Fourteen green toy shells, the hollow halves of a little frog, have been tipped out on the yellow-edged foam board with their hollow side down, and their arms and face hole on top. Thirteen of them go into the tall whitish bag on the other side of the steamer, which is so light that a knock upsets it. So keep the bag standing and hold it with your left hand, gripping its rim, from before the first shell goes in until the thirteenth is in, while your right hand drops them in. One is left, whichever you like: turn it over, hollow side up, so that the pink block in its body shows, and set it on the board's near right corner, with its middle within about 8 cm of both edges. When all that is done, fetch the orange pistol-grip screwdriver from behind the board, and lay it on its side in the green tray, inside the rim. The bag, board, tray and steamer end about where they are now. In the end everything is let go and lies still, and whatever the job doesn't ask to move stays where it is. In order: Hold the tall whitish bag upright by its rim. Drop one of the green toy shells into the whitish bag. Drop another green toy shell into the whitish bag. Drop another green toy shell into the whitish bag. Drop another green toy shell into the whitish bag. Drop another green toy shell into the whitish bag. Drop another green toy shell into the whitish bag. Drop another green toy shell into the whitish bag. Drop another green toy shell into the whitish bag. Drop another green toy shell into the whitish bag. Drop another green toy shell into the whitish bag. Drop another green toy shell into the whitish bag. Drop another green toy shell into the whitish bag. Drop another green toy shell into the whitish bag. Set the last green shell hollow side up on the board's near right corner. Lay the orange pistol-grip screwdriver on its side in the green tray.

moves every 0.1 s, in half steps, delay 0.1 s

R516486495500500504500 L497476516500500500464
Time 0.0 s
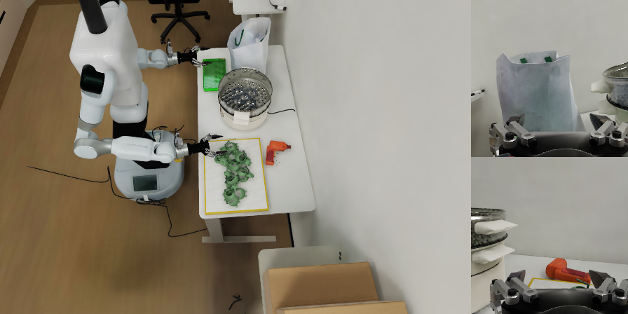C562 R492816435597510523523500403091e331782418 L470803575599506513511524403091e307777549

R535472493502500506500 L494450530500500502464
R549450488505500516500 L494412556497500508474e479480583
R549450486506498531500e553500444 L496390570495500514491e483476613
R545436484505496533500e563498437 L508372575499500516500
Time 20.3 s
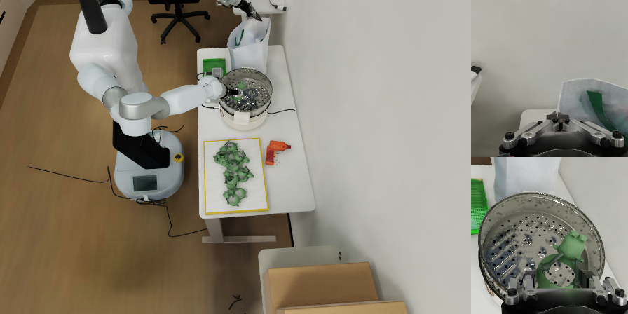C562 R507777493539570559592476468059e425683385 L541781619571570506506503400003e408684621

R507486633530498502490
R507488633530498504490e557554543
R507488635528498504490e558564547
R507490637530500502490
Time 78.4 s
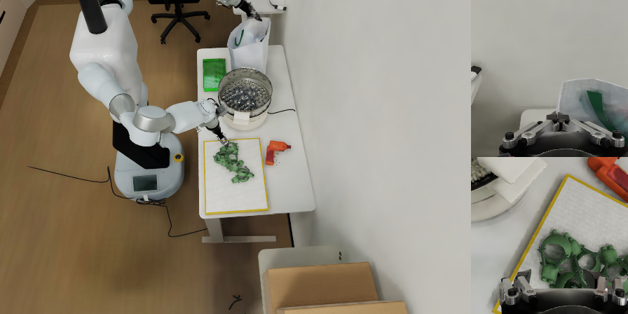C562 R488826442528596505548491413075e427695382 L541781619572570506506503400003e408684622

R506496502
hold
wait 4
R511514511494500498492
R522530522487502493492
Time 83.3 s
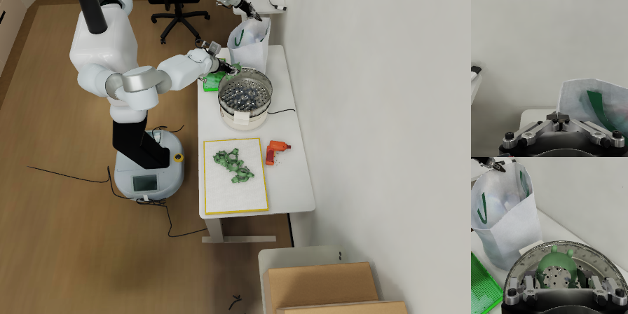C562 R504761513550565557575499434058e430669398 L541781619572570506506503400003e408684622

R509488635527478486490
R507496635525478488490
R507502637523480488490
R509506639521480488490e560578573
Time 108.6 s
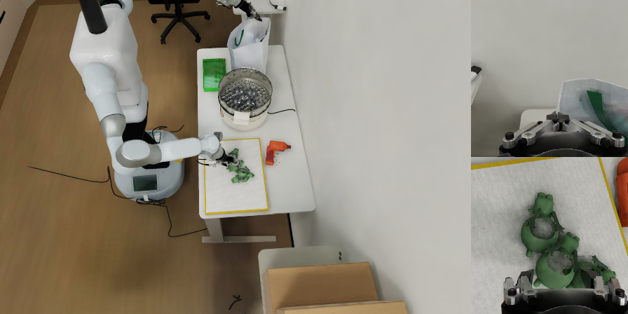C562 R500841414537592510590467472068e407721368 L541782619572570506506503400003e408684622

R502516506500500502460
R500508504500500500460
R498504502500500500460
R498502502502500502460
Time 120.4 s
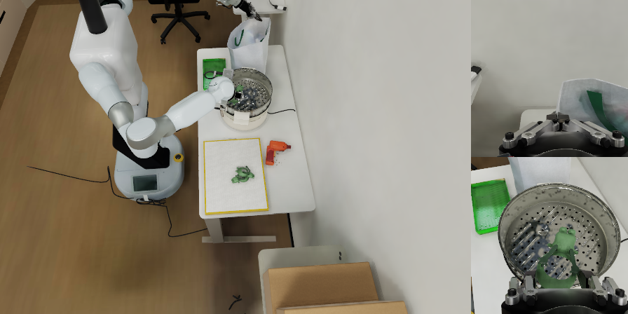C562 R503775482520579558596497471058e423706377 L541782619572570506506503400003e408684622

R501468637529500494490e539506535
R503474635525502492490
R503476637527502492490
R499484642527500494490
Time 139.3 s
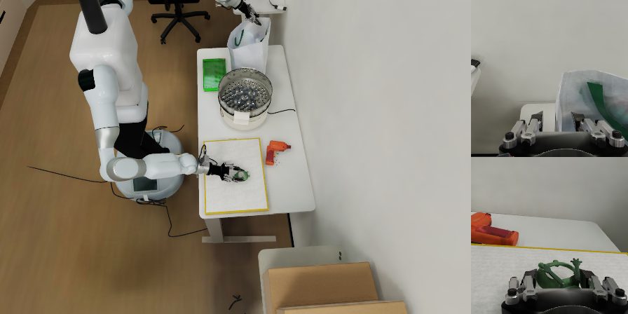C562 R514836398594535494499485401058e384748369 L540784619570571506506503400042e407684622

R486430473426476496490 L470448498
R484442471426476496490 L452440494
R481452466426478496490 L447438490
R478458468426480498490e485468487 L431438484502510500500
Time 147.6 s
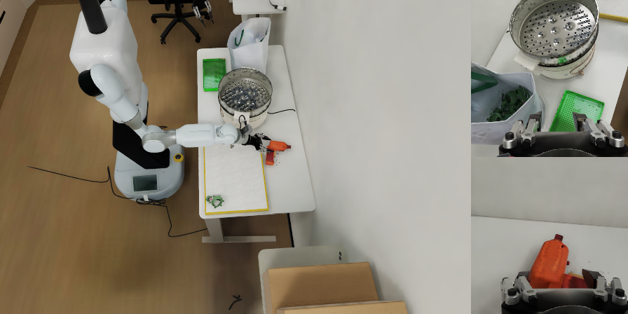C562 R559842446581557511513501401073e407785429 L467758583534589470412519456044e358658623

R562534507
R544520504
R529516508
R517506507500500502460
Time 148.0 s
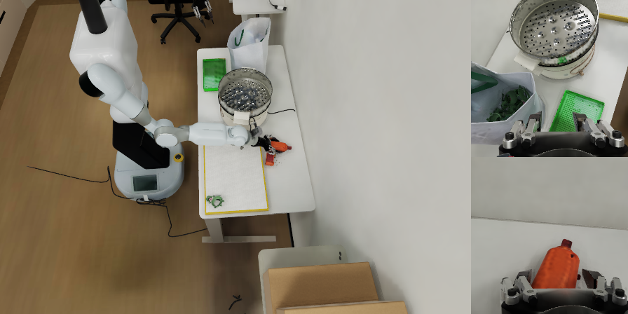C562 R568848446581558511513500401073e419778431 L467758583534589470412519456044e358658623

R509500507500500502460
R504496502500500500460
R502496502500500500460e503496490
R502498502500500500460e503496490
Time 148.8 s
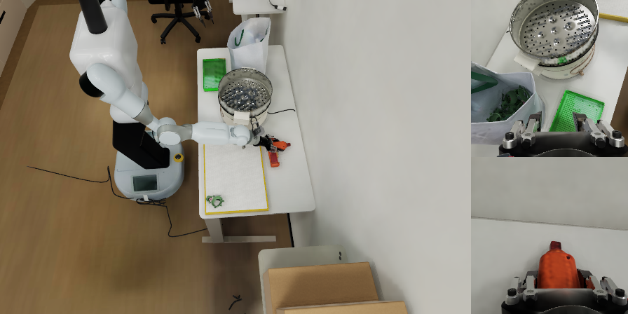C562 R569849447580559511514500401053e422776432 L467758583534589470412519456044e358658623

hold
hold
hold
hold
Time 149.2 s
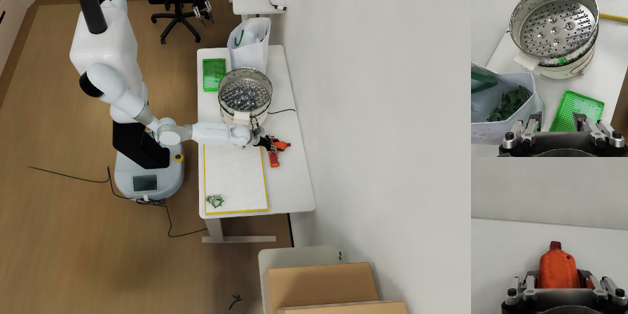C562 R569849447580559511514500401053e422776431 L467758583534589470412519456044e358658623

R498472502 L500500500500500500530
R496448502 L500500500500500500530
R490406499 L500500500500500500521
R478382496 L500500500500500500506
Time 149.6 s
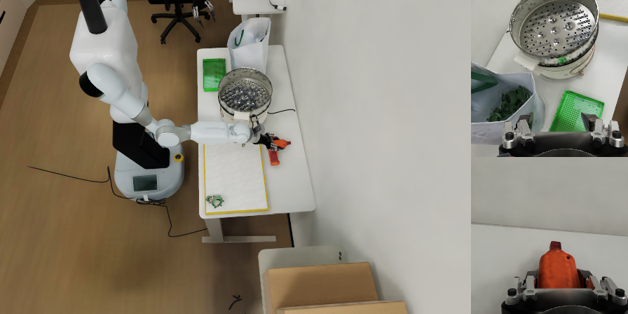C562 R568842447579560511513500401053e420777429 L467758583534589470412519456070e358658623

R466366497498496494490
R454368498496490494490e464490403
R440384499491474493490e468450343
R431394488479460490490
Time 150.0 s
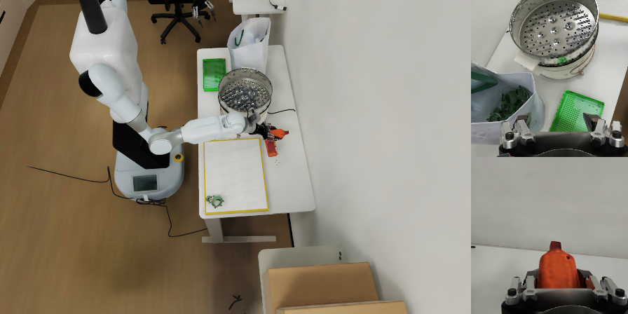C562 R559814451580557519523500403053e412775412 L467758583534589470412519456073e358658623

R423406480475454488490
R419412489477450488490
R414424497475448488490
R409434503475446486490e464392393
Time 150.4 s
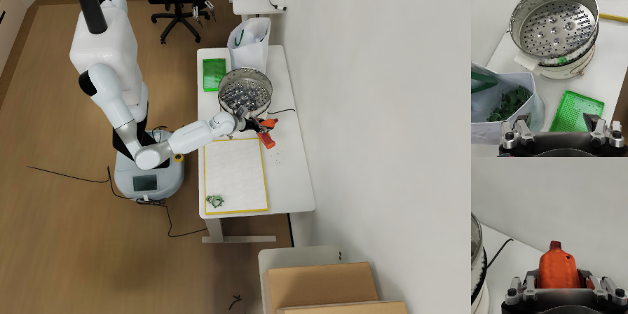C562 R545798453575555536551486415053e406762388 L467758583534589470412519456073e358658623

R407442511475444486490e467392409
R407450509473444488490
R408456519475444488490
R409460529475444486490
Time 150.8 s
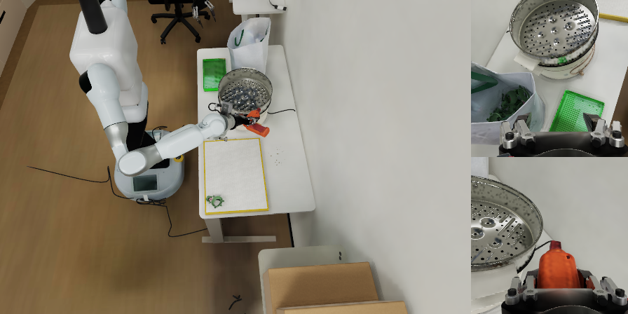C562 R526787459560556557579469447053e400744372 L467758583534589470412519456073e358658622

R409466539477442486490 L514486481502514496500e519488491
R410470545477442486490 L525472460504528494500e535482487
R412476551477442486490 L535466445509546491500
R411478559479442488490 L537466435511558487500
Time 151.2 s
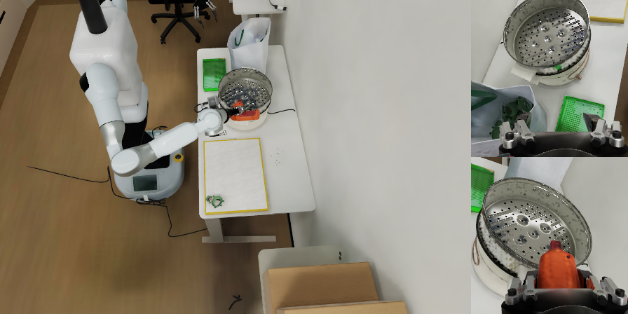C562 R506781469538562568589455491053e400736368 L470755577532589467407523470073e363655621

R414484569481446488490 L534476430511562487500
R415486579483446489490 L530484430511564487500
R413494589485448489490 L522498432511566487500
R416496596485452489490 L517504433511566487500e569506486
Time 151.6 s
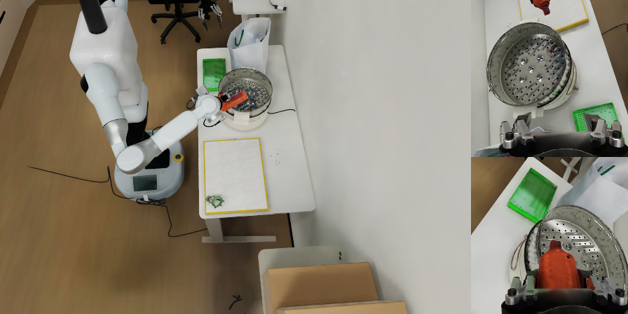C562 R485780484514571569579450536053e407736372 L478750561523589461409534523073e377652616

R415504606489460491490e556534547 L512516431511564487500e569508486
R418506616493468493490e558538555 L510522429511564487500
R422518624496482498490 L500534426511564489500
R427522631500492500490 L498542426509562489500
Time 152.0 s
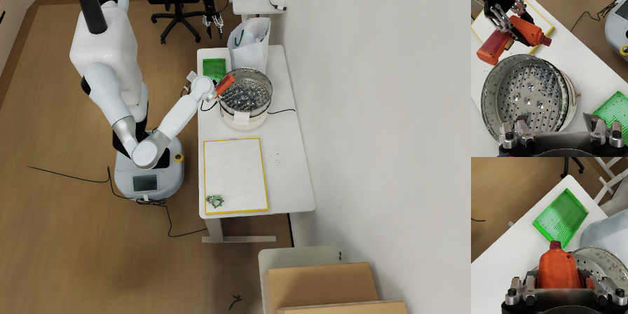C562 R471782501504576565568451554053e416741380 L480754548514591460430538561073e389653613

R439528634 L493542435507548491500
R451534633 L492538447504534494500e546528496
R465528608 L492522471502516498500e525528510
R479522581 L497508488
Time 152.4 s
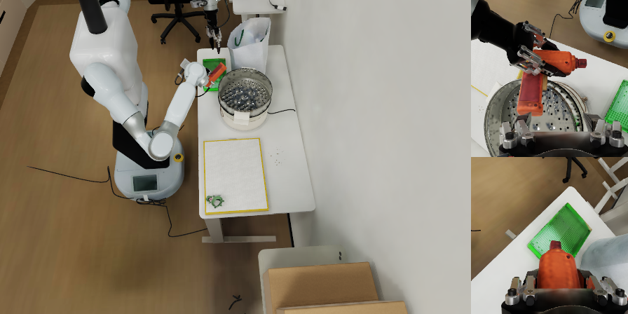C562 R462789524503576565567451555053e425749393 L479761536507592461455537581073e400655609

R495512542
R497502518
R502498504
hold
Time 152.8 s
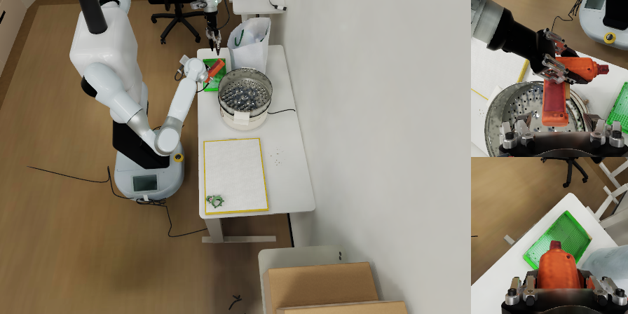C562 R460791532502576565567451556053e428752399 L479762535506592461456538581073e402657609

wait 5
L501518490
L501536482
L496562470502502502500
L495576461504502504500
L493566467e545530490
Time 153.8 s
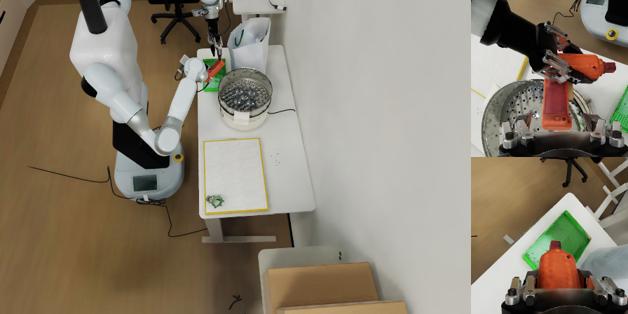C562 R460791532502576565567450556053e428752399 L480770531507592462455537582073e406659608

L494550477e530530498
L497534482
L497526486
L499514492500500500460
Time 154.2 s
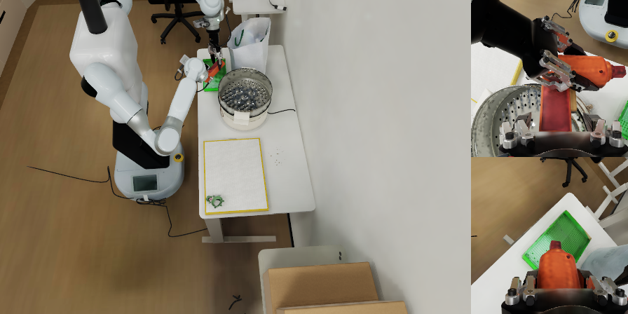C562 R460791532502576565567450556053e428752399 L480780527506593463455536582073e413663606

L498506496500500500460
L496502496500500500460
L496500494498500500460
L496500496498502500460
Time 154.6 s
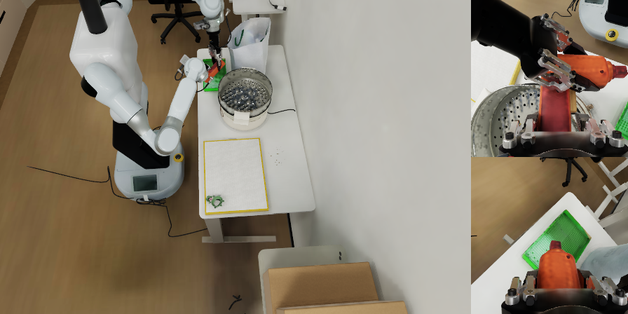C562 R460791532502576565567451556053e428752399 L480781527506593463455536582051e414664606

L496500496498502500460
L496500496
L496500496
L496500496
L496500496
L496500496
L498500498
hold
L496500498
L498500498
hold
R498500502500500498524
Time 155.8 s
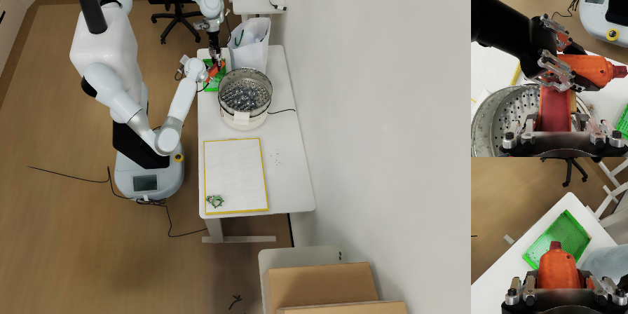C562 R460791532502576565567451556053e428752399 L480781527506593463456536582051e414664606

R498498502500500498524
R499480484500500500520
R499466464500500502506 L505500506
R505442438 L507498507
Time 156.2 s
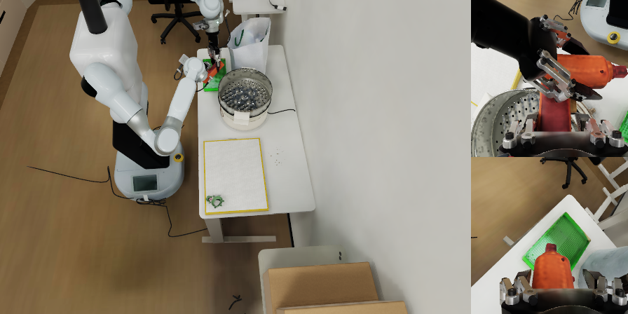C562 R460787530501575566566450556075e427750396 L479781526505592462456537582051e413664606

R504432420 L506498504
R507430408 L488494525500496500490
R508434404 L468492546500494502490
R509450414 L454498575493474509490
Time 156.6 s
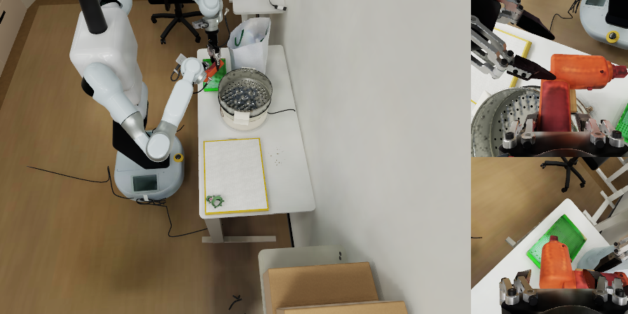C562 R459775517500575567566450556076e423744388 L478781529506592462455536581051e410665609

R510462427 L448504592485454515490
R506484456e479460464 L454518599482444519490
R504498480e492466479 L461524591480440520490
R501504490 L471528584480440518490e398570570
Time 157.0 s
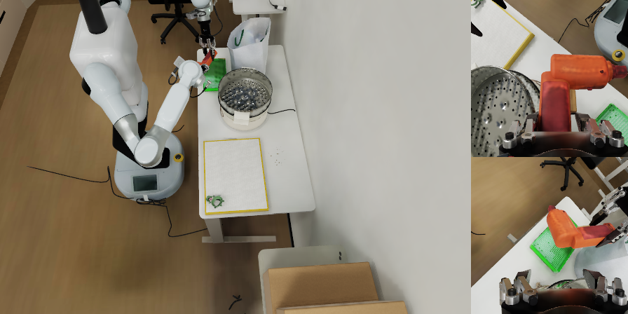C562 R460768507502575566567450555076e418737379 L469783548510589455427537557051e392671624

R498502494 L478532578478440518490e401580560
R498504496 L480536571478438520490
R498504496 L484540569480438520490
R498504496e500482494 L489544565478440518490
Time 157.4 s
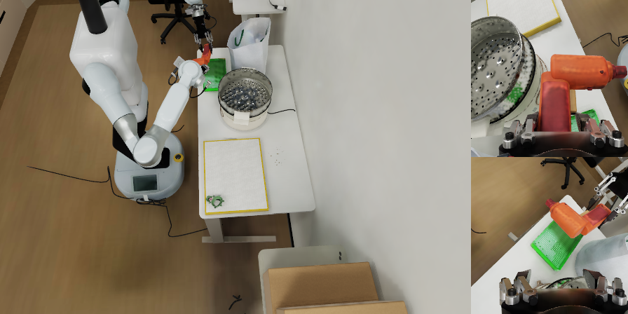C562 R460768506502575566566450555076e418735378 L463791566521584449404528507051e370690636

Re501480492 L491550563478440518490
L497560562478438518490
L501564558478440518490
L508576551477440516490e437628483
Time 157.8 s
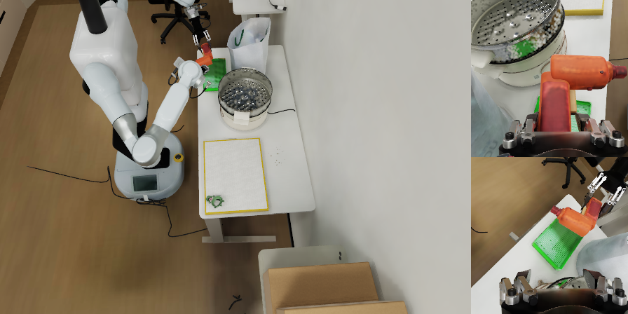C562 R460768505502575566567450555076e418733378 L460805579532580449409512462051e354713638

L514584553479442516490
L506610547487460515490
L509622537493476509490e504582480
Re502484496 L513598519496490504490
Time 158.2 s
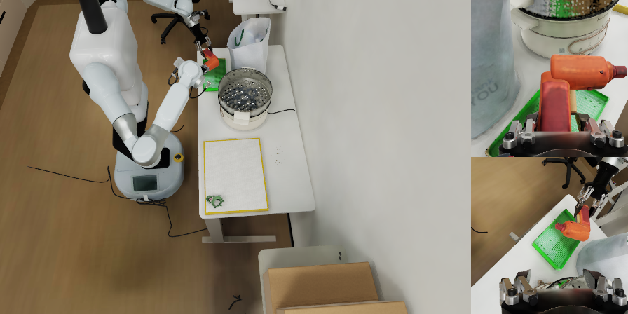C562 R460768505502575566567450555076e418733377 L462822588540578453423501436051e347730635

Re502482496 L514572505
L514532501
L506508498
L504496498
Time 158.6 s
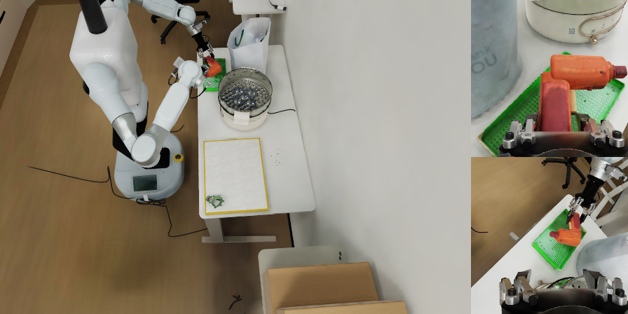C562 R460768505502575566567450555076e418731377 L464835590541578453425499434051e349742632

L502498496
L500498496
hold
hold
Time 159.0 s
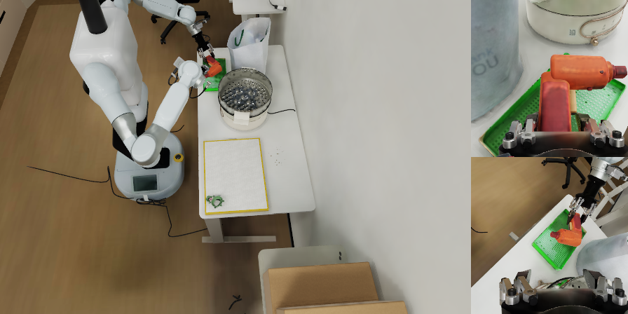C562 R460768505502575566567450555076e418731377 L464834590541578453425499434051e349743631

hold
L502528502500496498490
L504556506498492498490
L498564506
L502550506
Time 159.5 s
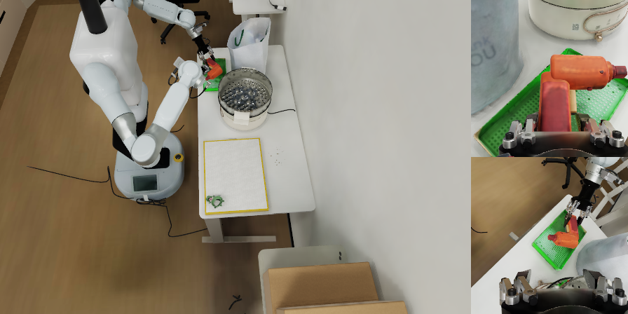C562 R460768505502575566567450555076e418731377 L464843590543577453427499432051e349747630

L506532504
L502528502
L502514502500500500518
L502504502500500500518
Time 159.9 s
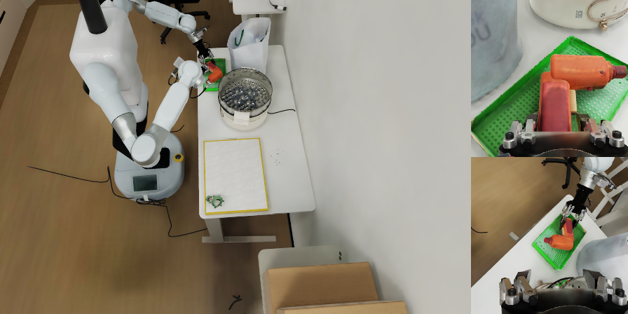C562 R460768505502575566567450555076e418731377 L465848590543577453427499431051e349751628

L504500502502500500516
L502502504502500500506
hold
hold
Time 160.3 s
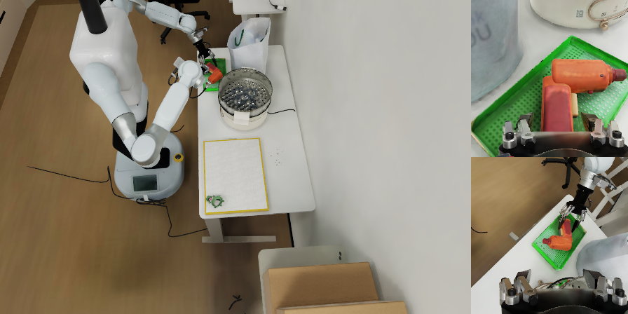C562 R460768505502575566567450555076e418731377 L465848590543577453427499432067e349750628

hold
L491482511
L484460523
L475426532
L467404533
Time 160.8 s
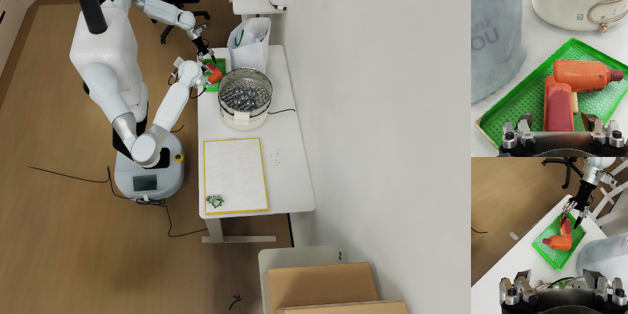C562 R460768505502575566567450555076e418731377 L462840594543577453428499431067e347741631

L465396533
L464404527
L473446512e470468500
L479464508
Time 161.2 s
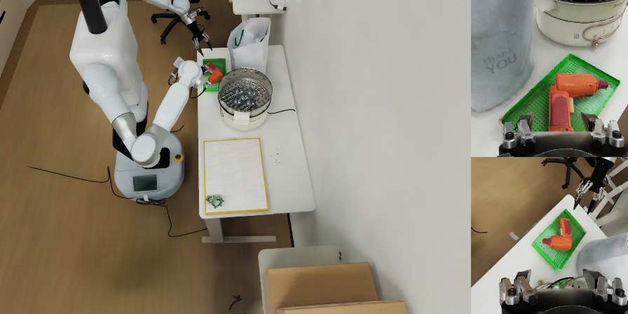C562 R460768505502575566567450555076e418731377 L457821600543577454427500431067e342725635

L483458509
L494468505
L500488500
L496502498
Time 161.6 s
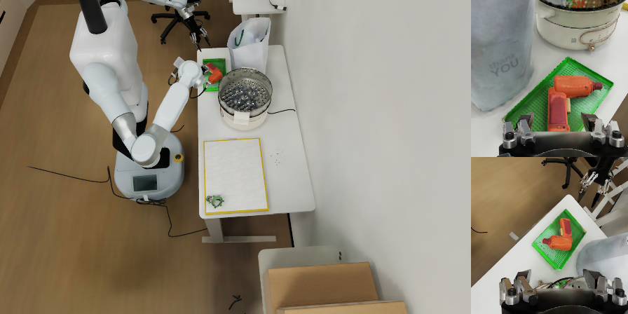C562 R460768505502575566567450555076e418731377 L456816602543577454427500431067e337727634

L496502498
L496502498
hold
hold
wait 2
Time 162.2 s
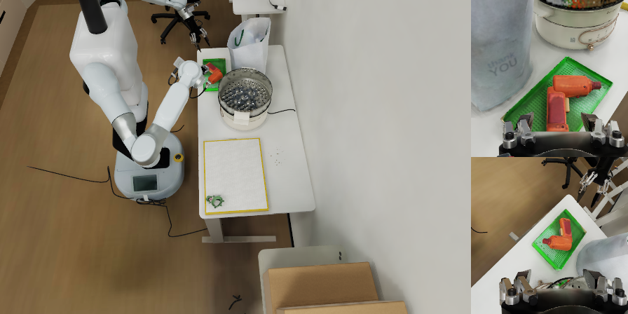C562 R460768505502575566567450555076e418731377 L455816601543577454427499431067e337726634

hold
hold
hold
hold
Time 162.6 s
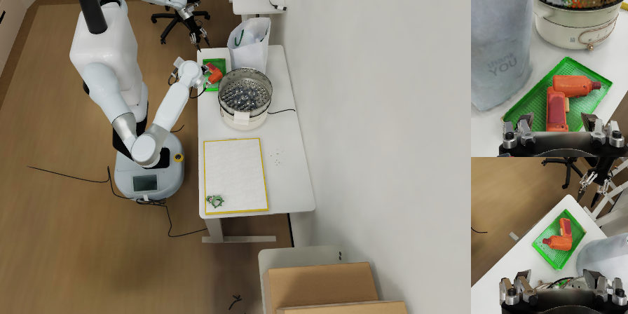C562 R460768505502575566567450555076e418731377 L455816601543577454427499431067e337727634

hold
hold
hold
hold
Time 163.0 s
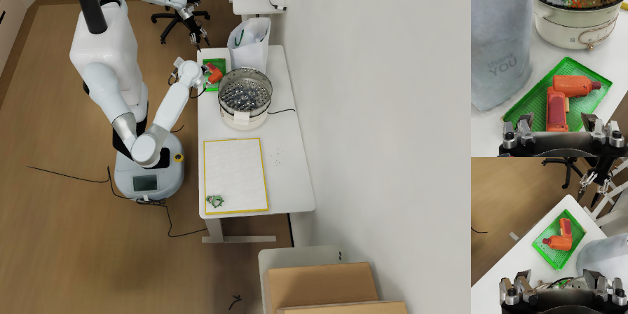C562 R460768505502575566567450555076e418731377 L455816601543577454427499431067e337727634

hold
hold
hold
hold
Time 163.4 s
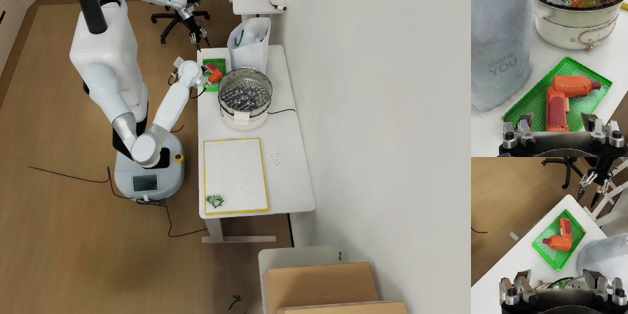C562 R460768505502575566567450555076e418731377 L455816601543577454427499431067e337727634

done
